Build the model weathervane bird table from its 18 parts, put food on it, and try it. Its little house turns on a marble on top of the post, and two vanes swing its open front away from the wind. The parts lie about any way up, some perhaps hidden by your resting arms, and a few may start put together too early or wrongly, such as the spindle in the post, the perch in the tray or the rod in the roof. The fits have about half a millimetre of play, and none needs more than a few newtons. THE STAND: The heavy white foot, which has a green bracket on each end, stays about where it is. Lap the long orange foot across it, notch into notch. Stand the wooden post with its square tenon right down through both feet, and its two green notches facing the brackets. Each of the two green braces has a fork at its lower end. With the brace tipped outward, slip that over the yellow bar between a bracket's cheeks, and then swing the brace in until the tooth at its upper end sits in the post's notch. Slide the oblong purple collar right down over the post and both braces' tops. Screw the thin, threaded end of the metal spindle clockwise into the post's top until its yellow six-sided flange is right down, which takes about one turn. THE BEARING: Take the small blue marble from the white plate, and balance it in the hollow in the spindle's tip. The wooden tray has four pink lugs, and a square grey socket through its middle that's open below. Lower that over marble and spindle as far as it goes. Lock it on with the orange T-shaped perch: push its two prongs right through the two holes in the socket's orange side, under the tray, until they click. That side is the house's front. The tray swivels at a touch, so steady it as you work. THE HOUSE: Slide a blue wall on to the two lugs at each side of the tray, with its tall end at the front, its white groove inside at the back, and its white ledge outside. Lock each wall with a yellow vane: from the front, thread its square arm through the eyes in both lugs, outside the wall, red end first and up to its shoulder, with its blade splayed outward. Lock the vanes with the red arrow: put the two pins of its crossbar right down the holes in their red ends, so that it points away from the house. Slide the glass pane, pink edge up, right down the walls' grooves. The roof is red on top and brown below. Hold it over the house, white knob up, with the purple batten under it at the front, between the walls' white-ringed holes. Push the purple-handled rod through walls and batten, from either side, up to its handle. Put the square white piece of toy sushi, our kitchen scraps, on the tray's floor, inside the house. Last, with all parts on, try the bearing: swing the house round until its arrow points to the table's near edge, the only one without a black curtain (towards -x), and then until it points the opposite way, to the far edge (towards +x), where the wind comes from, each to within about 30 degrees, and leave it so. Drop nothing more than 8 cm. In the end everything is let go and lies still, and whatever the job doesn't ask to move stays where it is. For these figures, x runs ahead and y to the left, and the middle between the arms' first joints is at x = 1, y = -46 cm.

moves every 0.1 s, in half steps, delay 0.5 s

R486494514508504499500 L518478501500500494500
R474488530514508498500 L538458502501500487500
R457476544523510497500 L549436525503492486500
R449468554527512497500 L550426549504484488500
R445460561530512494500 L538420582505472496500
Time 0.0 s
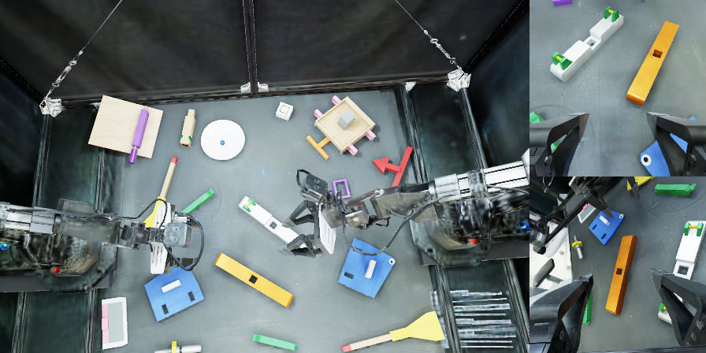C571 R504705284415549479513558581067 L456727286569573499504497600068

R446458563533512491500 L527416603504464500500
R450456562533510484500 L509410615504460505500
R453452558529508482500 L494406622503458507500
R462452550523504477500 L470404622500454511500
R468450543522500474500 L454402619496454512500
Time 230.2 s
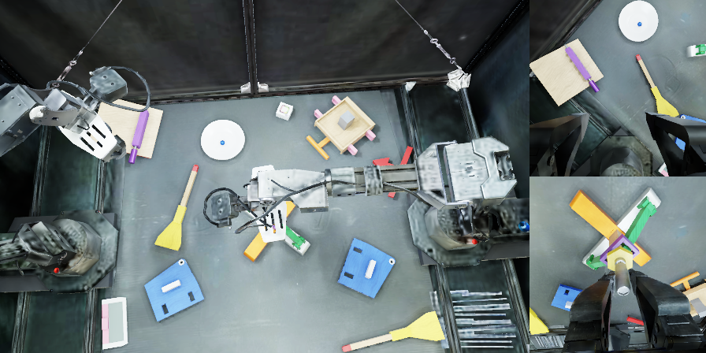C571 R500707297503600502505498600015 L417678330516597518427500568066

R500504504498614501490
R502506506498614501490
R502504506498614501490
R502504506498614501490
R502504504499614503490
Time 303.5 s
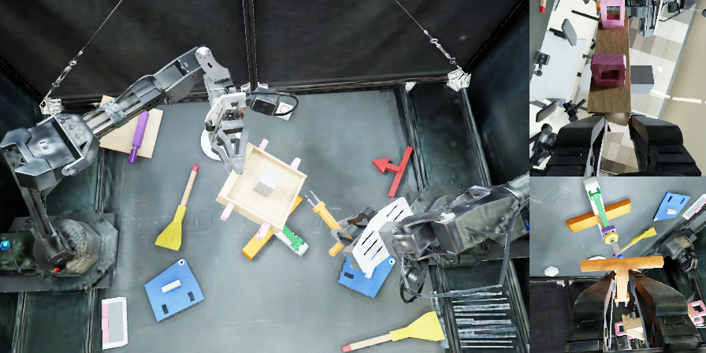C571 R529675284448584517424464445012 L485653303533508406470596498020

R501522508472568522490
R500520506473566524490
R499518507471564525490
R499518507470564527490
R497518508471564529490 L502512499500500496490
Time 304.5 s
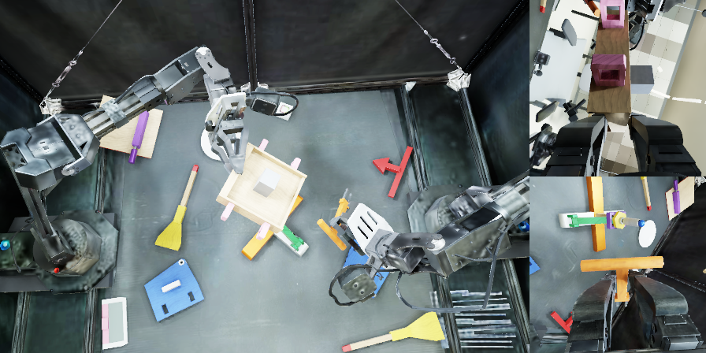C571 R529683287447577534448438558012 L485653303533508406471596498020

R494508502483536522490 L514590498498502479490
R496506502485530521490 L512584497499500481490
R496506502489522515490 L508572492498502486490
R497506503492518512490 L505564491496502491490
R496504502495512509490 L501550491
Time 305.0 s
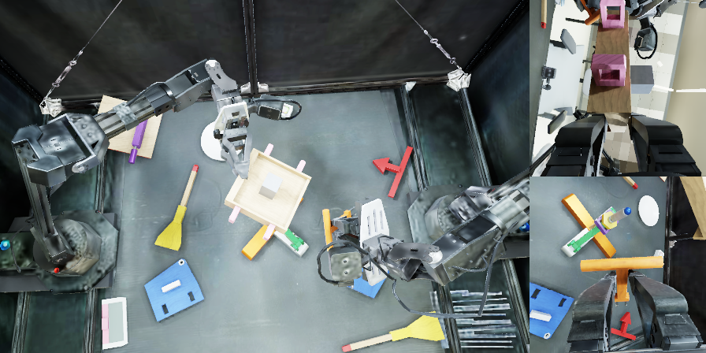C571 R529685287444573540494448585012 L488667304534503406488599499020

R498504501499508507490 L498540490
L499528492
L496518491
R499502503 L496512491
R497502503 L496508491
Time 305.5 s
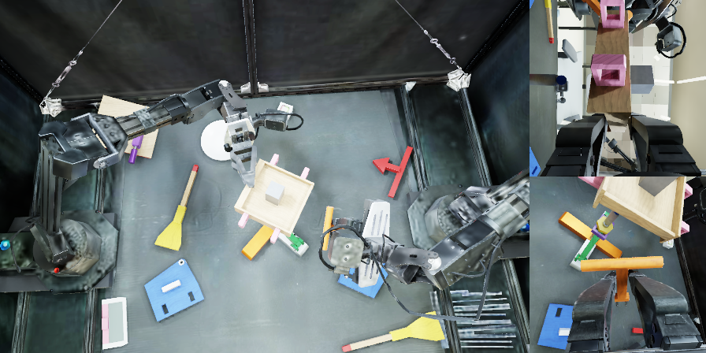C571 R528685286443570542515458590012 L490682305534499406499600498020

L497506493
L497504493
L499504492
L498502490
L496502491
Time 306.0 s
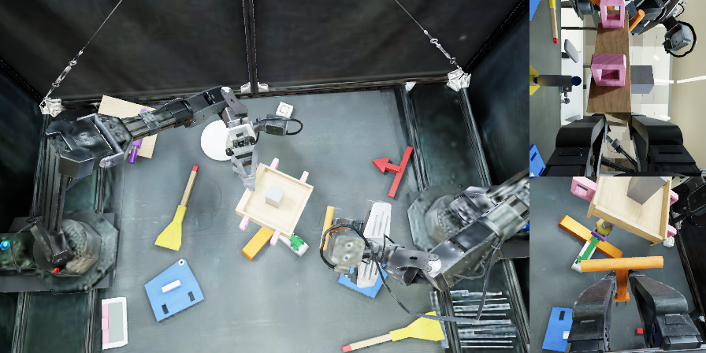C571 R528686286442569543517459589012 L490686305534498406499600498020

L497502493
L497502493
L497502493
L497502493
L498502490
L497502493
L498500494
L498500496
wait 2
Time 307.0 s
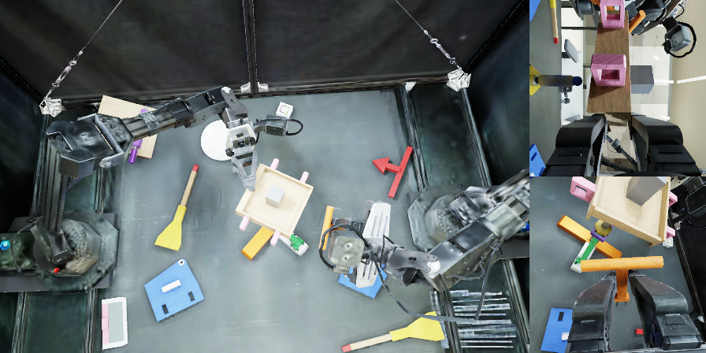C571 R528686286442569544517458589012 L490686304534498406499600498020

hold
L497500497
hold
hold
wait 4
L499502498503498501490
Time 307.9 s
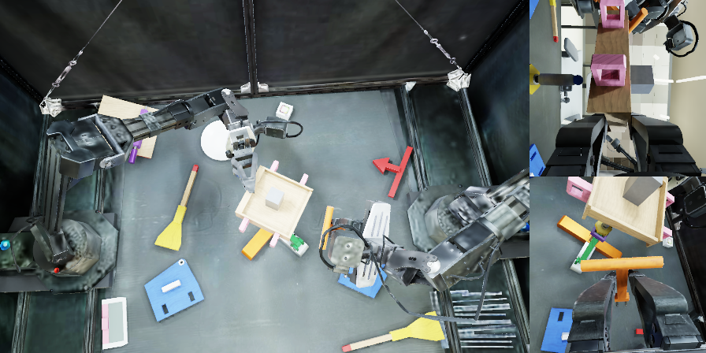C571 R528686286442569544517458589012 L489687304533498406499600497020

L498504494504498500490
L500504494506496500490
L499500492506498498490
L498496494506498498490
L500494496
L500494496
L498492496
L499490498
L500488500
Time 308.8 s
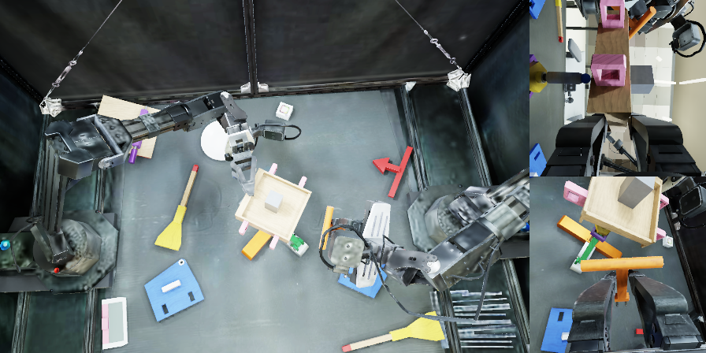C571 R528686286442569544517458589012 L489689303534500406498600499020

L500490500
L501490497
L499490498
L500490500
L500490500
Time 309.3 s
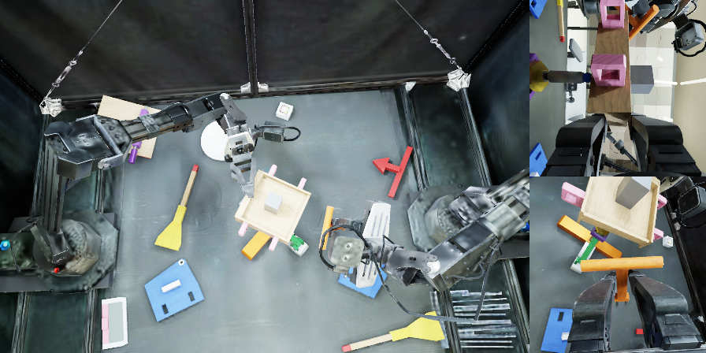C571 R528686286442569544517458589012 L489689302534501406498600500020

L499490498
L500490500
L500490500
L500490500
L501490497
L500490500
L500490500
L500490500
L500490500
L500490500
L500492500
L500496500
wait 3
L502500499502498499490
hold
L500502500
L501500502
hold
hold
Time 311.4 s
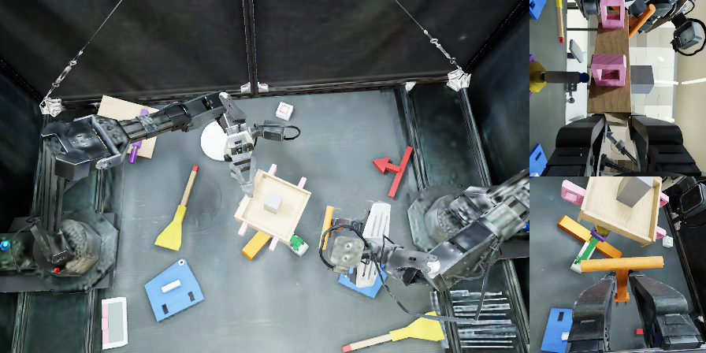C571 R528686286442569544517458589012 L489689302535501406498600501020

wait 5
L501504502
L501506502
L501508502
L501510502
L501512502
L501514502
L501514502
L501518502
L501518502
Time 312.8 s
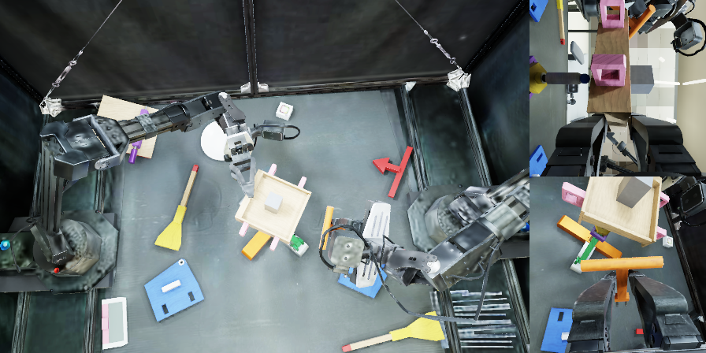C571 R528686286442569544518458589012 L489689302536502407499600502020

L501522502
L500522500
L500524500
L500524500
L500526500
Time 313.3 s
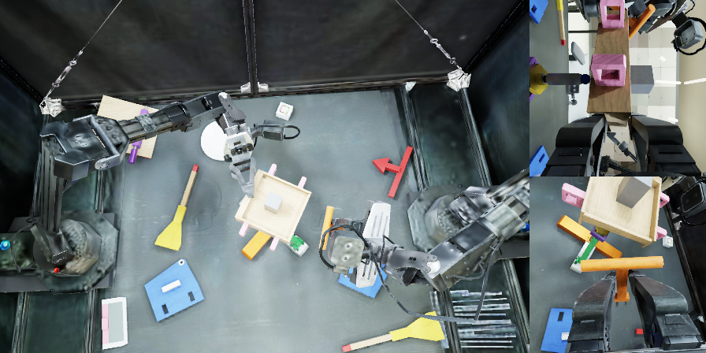C571 R528686286442569544518458589012 L489689302536502407500600503020

L501526502
L500526500
L501528502
L499530503
L501530502
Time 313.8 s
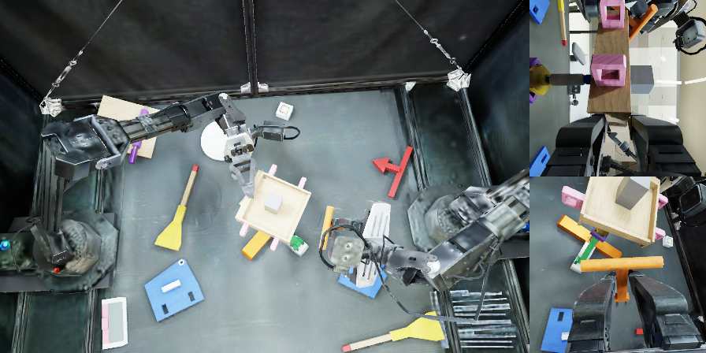C571 R528686286442569544518458589012 L489690302536503407501600503020

L499530503
L499530503
L499528503
L500530500
L500530500
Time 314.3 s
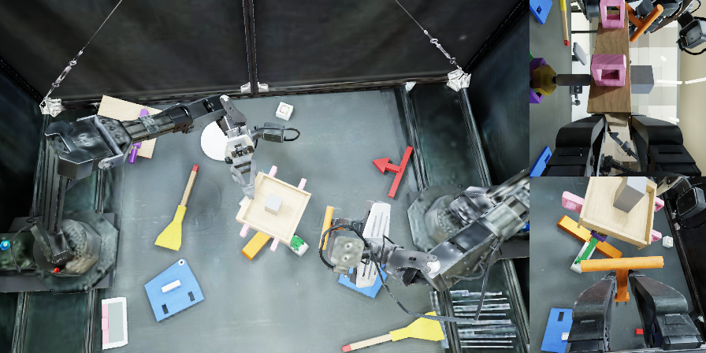C571 R528686286442569544517458589012 L489693302535503407501600503020

L500530500
L499530503
L499532503
L498530501
L498530501
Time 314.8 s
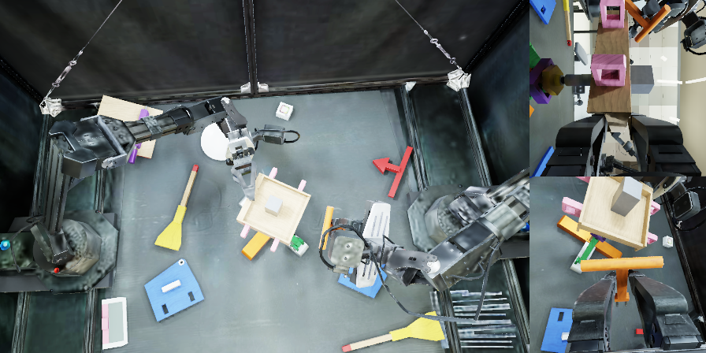C571 R528686286442569544517458589012 L489695302535503407501600503020

L498532501
L498530501
L498530501
L498532501
L498528501
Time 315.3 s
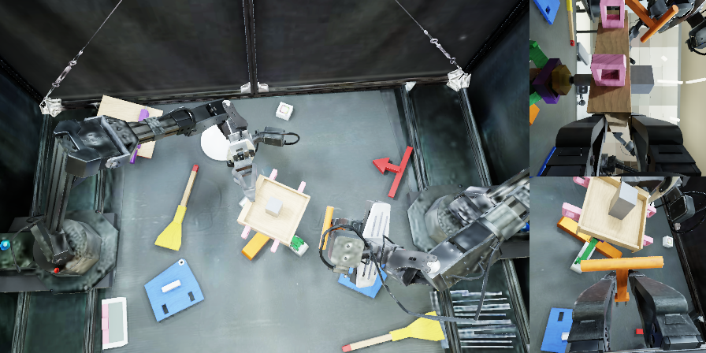C571 R528686286442569544517458589012 L489698302535503406501600503020

L498532501
L500500500500500500490
L500500500
hold
L501504502
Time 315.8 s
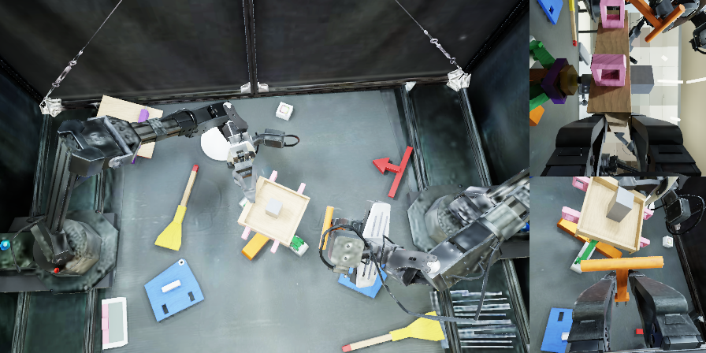C571 R528686286442569544517458589012 L489700302535502406501600503020

L501506502
L499508503
L501512502
L501514502
L501516502
L501518502
L500520500
L500522500
L498524501
L498526501
L501528502
L501530502
L501532502
L501536502
L500500500500500500490
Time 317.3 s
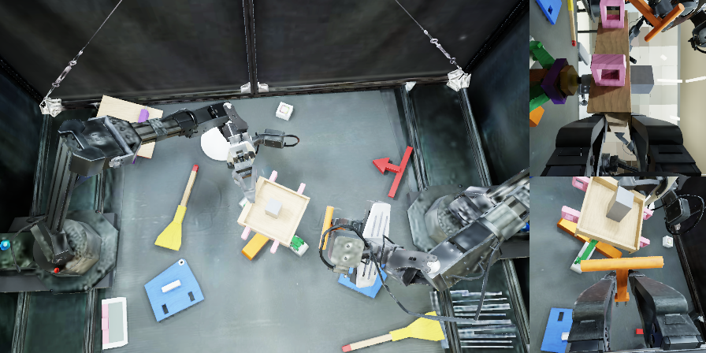C571 R528686286442569544517458589012 L489700302535502406502600503020

hold
hold
hold
L503500501
L503500501498500505490
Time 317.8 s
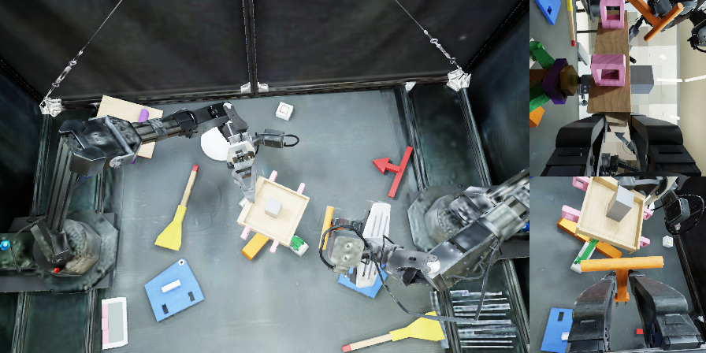C571 R528686286442569544517458589012 L489701303535501406503600502020

L502498499499500507490
L503498501499500507490
hold
L500498500
hold
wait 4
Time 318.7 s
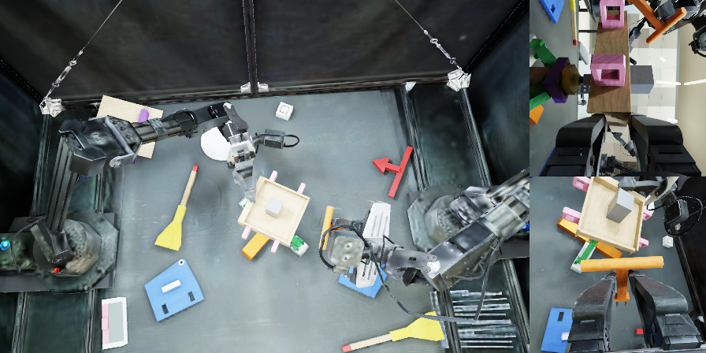C571 R528686286442569544518458589012 L489701303536502407499600501020

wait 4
L499502498
L500504500
L500506500
L500506500
L500512500
L500518500
L500522500
L500524500
L500526500
L500526500
L500526500
L500526500
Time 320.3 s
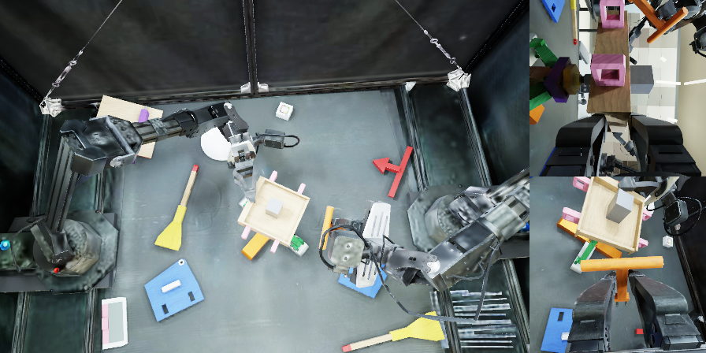C571 R528686286442569544518458589012 L489702303535502406499600501020

L500528500
L500526500
L500522500
L500516500
L500510500
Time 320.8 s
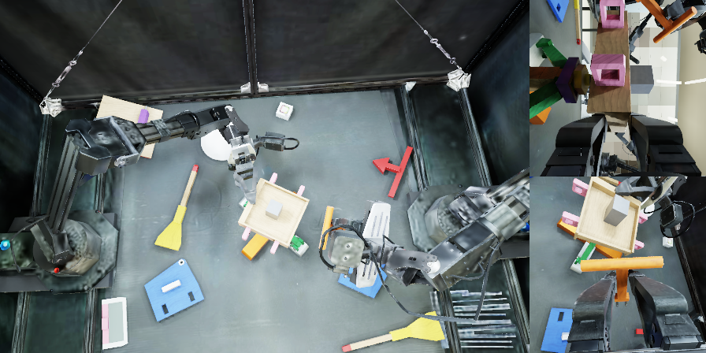C571 R528686286442569544517458589012 L489705303535502406499600501020

L500510500
L500508500
L499506498
L497506499
L497506499
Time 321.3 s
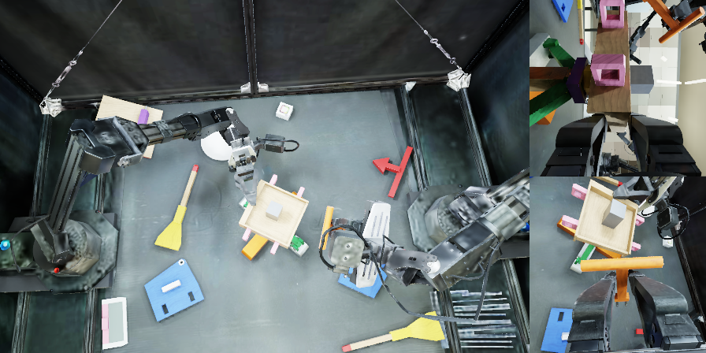C571 R528686286442569544517458589012 L489707303535502406499600501020

L497506499
L500506500
L500504500
L500500500
hold
hold
hold
L500500500500500500531
L500500500500500500531
L498502501500500500525
L500500500500500500506
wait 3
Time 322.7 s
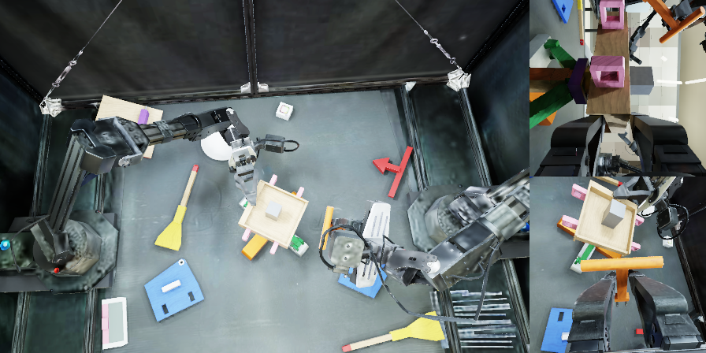C571 R528686286442569544517458589012 L490708303535502406500600502044

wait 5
R505502485502496495490 L493500516
R507506469505490491490 L487500531
R512510441512478482490 L476498557
R514510419516470476490 L469494582503500501500
R518516406524458469490 L455478553527514502500
R519520405528448463490 L443462513552528500500
R518526419530440457490 L450446479570538497500
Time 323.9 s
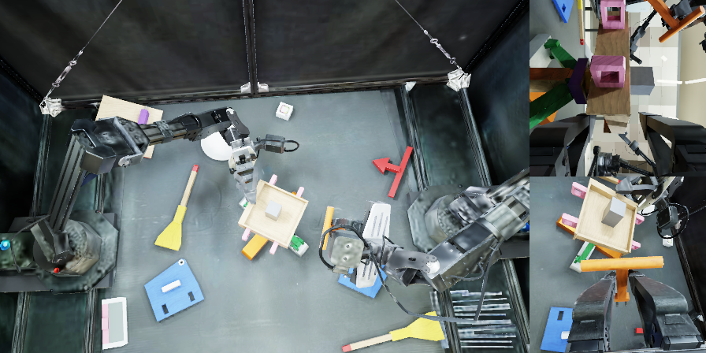C571 R529687285444570544516456589012 L489708304534502406500600502050

R516528433531438455490 L458434467579540493500
R511528452529436456490 L475432465583538487500
R510530461527434456490 L488434470585534485500
R508530473524434458490 L508434477586530478500
R507530480522432459490 L521436483586526473500
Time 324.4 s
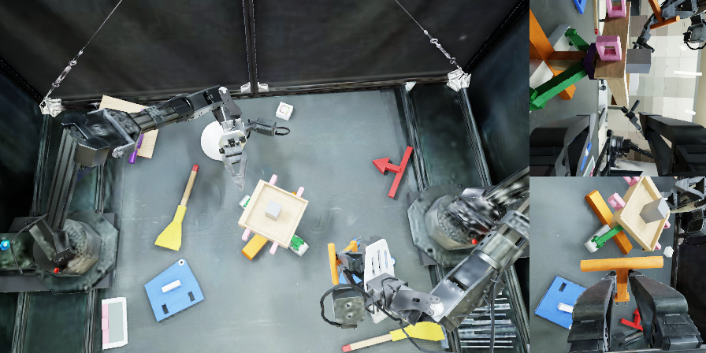C571 R532692268449576541472441576012 L479705312522524406499597525050

R505530485519432462490 L538434487582524468500
R503532492519432462490 L549434493579520465500
R505536496517430463490 L558438498570516465500
R508540499517428463490 L562442503564512465500
R508540503516426465490 L560456503552508468500
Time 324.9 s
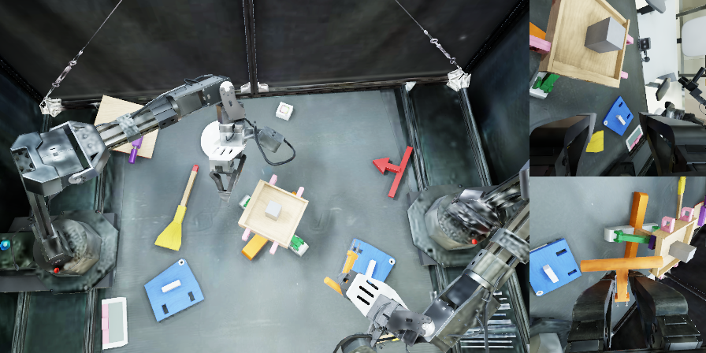C571 R535699261459584535421448532012 L478693305505575434521564574050

R508540510515426468490 L557466502544506471500
R504538520512426471490 L540490503527502480500
R502538532510428472490 L528508504514500486500
R499532550506434478490 L513512505506498493500
R497528562503440481490 L507510506505498496500
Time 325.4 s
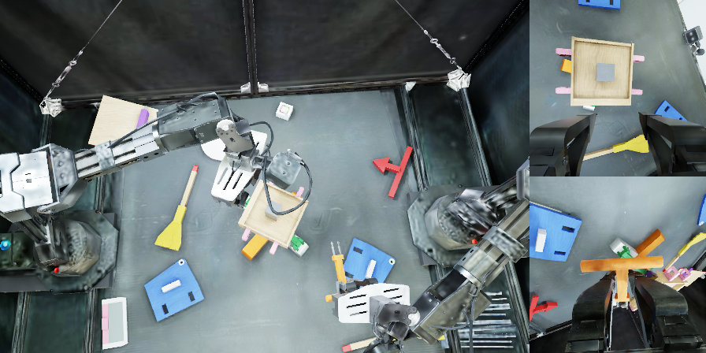C571 R535706260467590527407474473012 L490683302519595476542515590050

R495522571503452486490 L502502506
R493518572502460488490 L502498506
R493514566501470491490 L501496502
R492512560500476494490 L502496504
R482502546498486496490 L501496502
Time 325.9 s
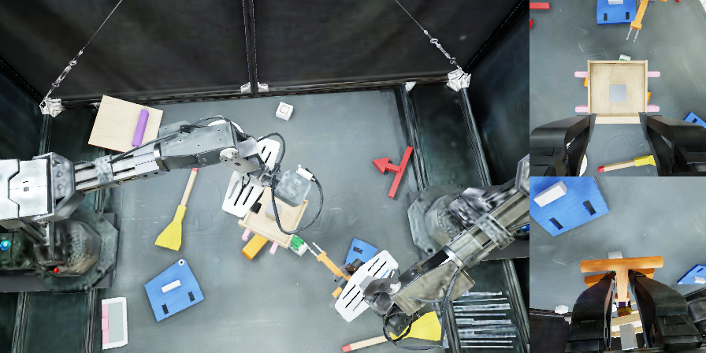C571 R535714269474595519435497424012 L495685302526596486544501590050

R474496532497494499490 L501496502
R475492517 L501494502
R477492507 L501494502
R486496502 L500496504
R490496497 L500496504
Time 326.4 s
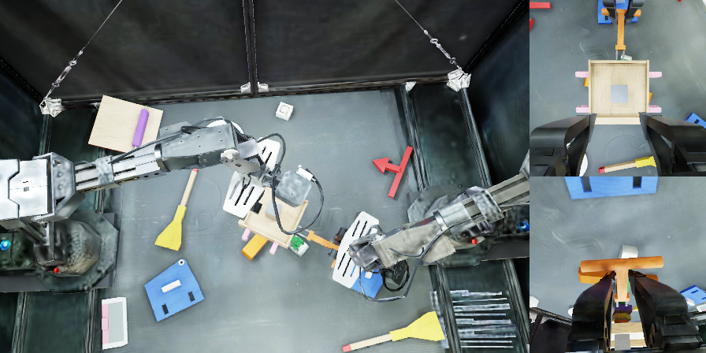C571 R532717284477596515455503411012 L496685302526596486544501590050

R495498498 L500494504
R497498497 L500494504
R498498496 L500494504
R498498496 L500494504
R498498496 L501494502
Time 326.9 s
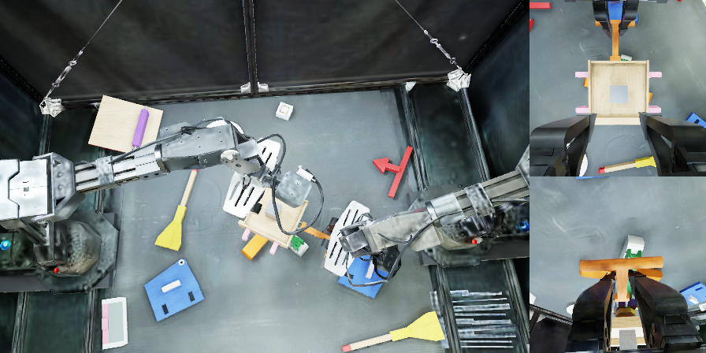C571 R528717287477596514455503411012 L496685302526596486544501590050

R497498497
R497496497
hold
hold
hold
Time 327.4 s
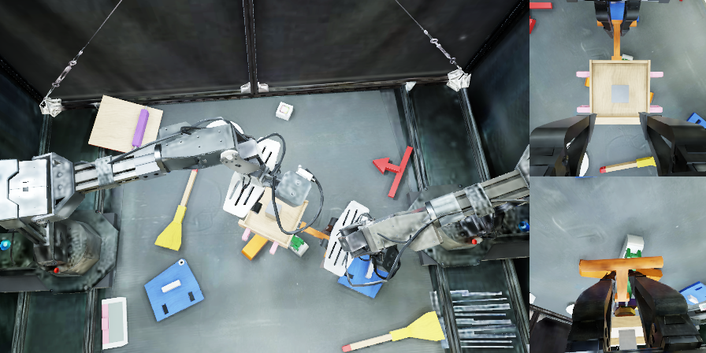C571 R528717286477596514455502411012 L496685302526596487544500590050

hold
hold
hold
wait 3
L505516496
L510534492
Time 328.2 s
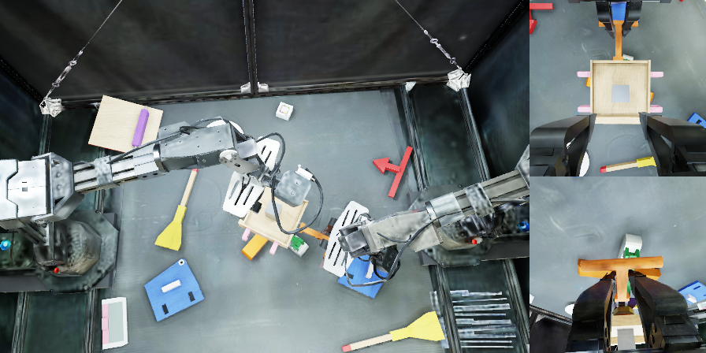C571 R528716286477596513456502410012 L496685302527595487544500590050

L512550487499500503500
L515562485
L514568486498500505500
L513570490499498507500
L510558494499498507500
L507552495499498507500
L503542497
L500534500
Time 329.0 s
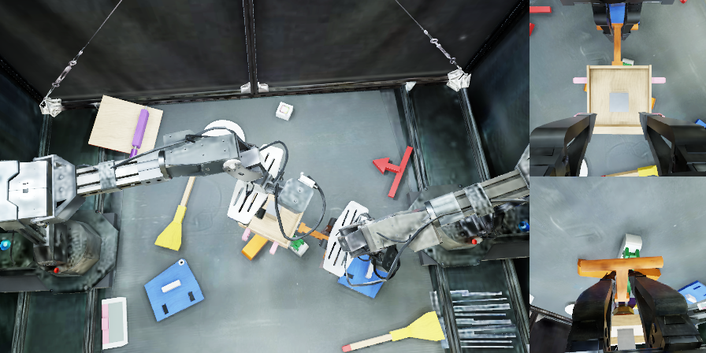C571 R528716286477596513456502410012 L499691300529595487544499590050

L500528500
L499526498
L497522499
L497522499
L497520499
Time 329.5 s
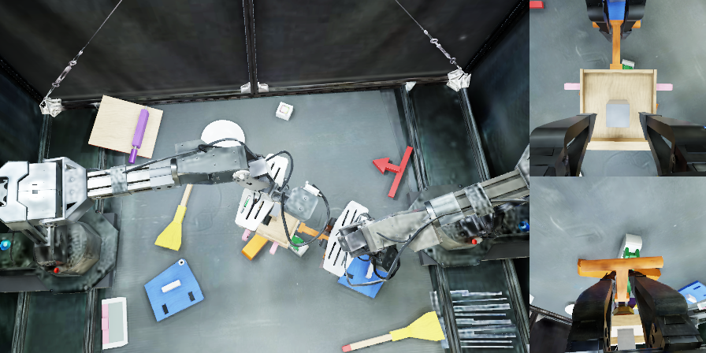C571 R528716286477596513456502410012 L500697299528595487544499590050

L499520498
L497520499
L497522499
L497520499
L497520499
L497520499
L498520501
L497520499
L499516498
L498516501
L498514501
L499512498
L499512498
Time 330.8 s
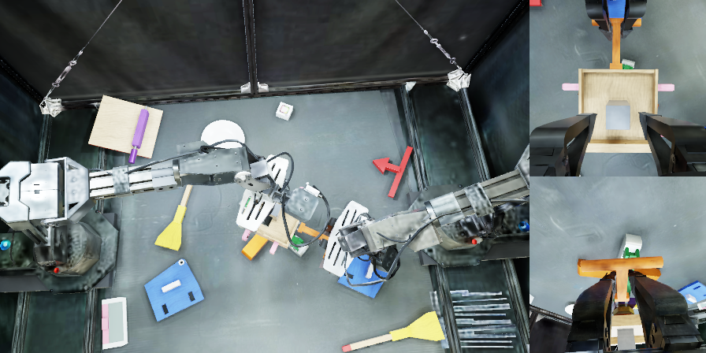C571 R528716286477596513456502410012 L500699299527595487544500590050

L498514501
L498514501
L498512501
L498510501
L498514501
L500512500
L500512500
L498520501
L496524502500500504500
L496522502
L498518501
L501512502
L500514500
L498512501
L500512500
L499510503
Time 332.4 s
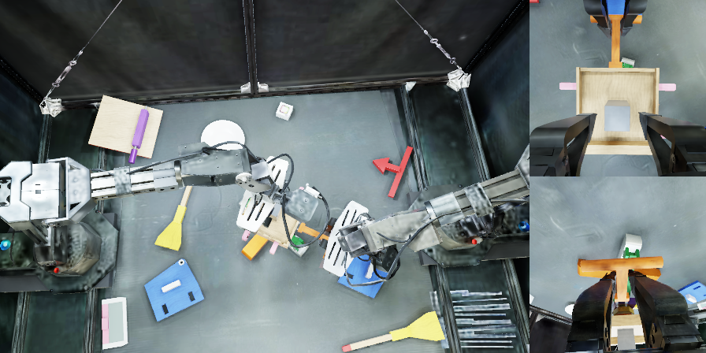C571 R528716286477596513456502410012 L500700299527596487543500590050

L498510501
L500510500
L498510501
L499512503
L499510503
L500510500
L497512499
L499510503
L499512503
L498512501
L498512501
L500512500
L498510501
L500510500
L500510500
L498510501
L498510501
L498510501
L498510501501502502460
L498510501501502502460
L500508500499500503465
L500508500499500503473
L499508498499502503473
L500508500499500503473
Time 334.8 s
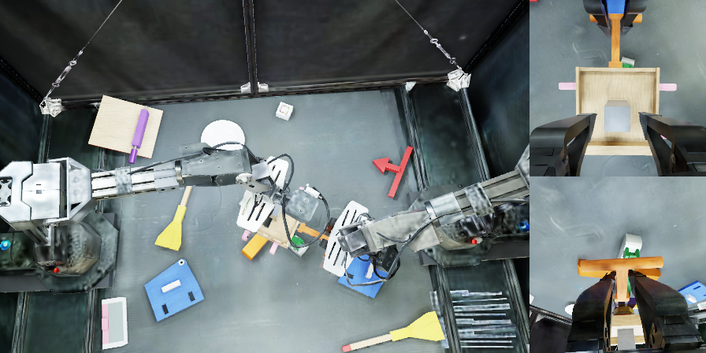C571 R528716286477596513456502410012 L500701299526596487543500590036

L500508500
L500508500
L500508500
L500508500
L500508500
L500508500
L500508500
L500508500
L500508500
L500506500
R496496500 L500508500
R492490501 L500510500
R489488500503500501490 L499508498
R488490503 L500508500
R490492502 L500506500
R492494501 L500508500
R494496500 L500508500
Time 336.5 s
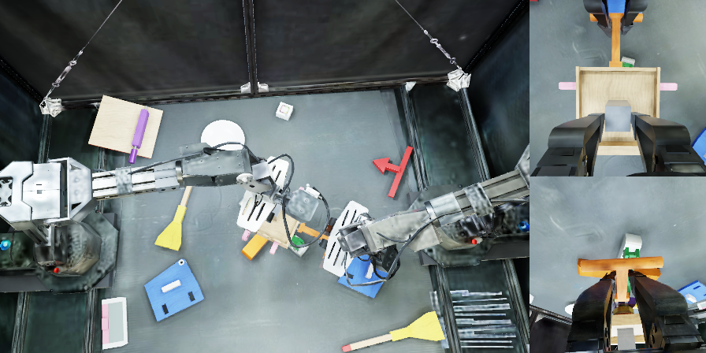C571 R527715286477596513456501410012 L500701299526596487543500590028

R496498502 L500508500
L500510500
L500508500
L500508500
L500508500
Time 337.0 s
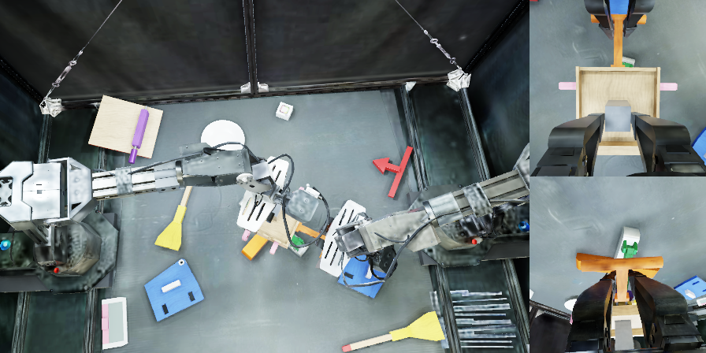C571 R525713286476596514455502411012 L500701299526596487543500590028

L500508500
L500508500
L500508500
L500506500
L500508500
R498502501 L500508500
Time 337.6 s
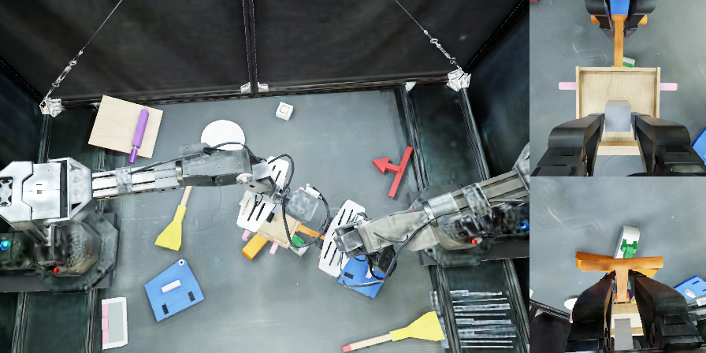C571 R525713286476596514456502410012 L500701299526596487543500590028

R497500503 L500508500
R494500502 L500508500
R493500503 L500508500
R492498501 L500510500
R493500503 L500508500
R489498505 L500510500
R487498505 L500508500
R485500506 L500508500
R485500506 L500508500
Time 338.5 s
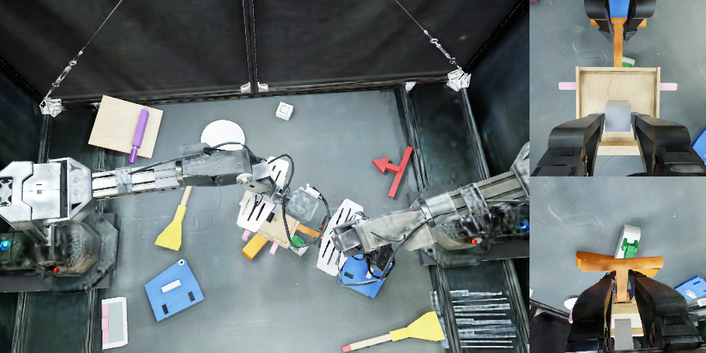C571 R524713287477596515456503410012 L500701299526596487543500590028

R483500507 L500510500
R484500509 L500510500
R492500506 L500508500
L500508500
L500508500
